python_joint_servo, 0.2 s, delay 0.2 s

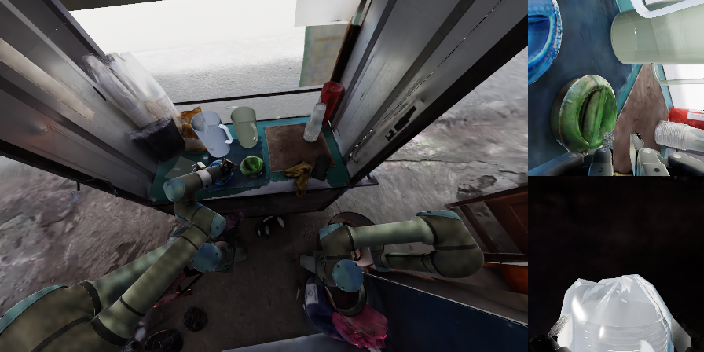R joints 11 -16 115 -146 -73 18, 255 -497 339, 17 71 -69, 97 -23 1, 87. L joints 67 -122 143 -165 -99 96, 419 232 1010, 69 -45 -57, 48 -31 82, 18. Camera 63 11 1654, 44 9 -89, 10 -99 -5
right.servo_j([0.191, -0.276, 2.011, -2.550, -1.274, 0.312])
right.gripper.move(0.087)
left.servo_j([1.174, -2.125, 2.488, -2.888, -1.721, 1.682])
left.gripper.move(0.018)

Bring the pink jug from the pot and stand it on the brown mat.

right.servo_j([0.115, -0.332, 1.948, -2.188, -1.182, 0.242])
right.gripper.move(0.048)
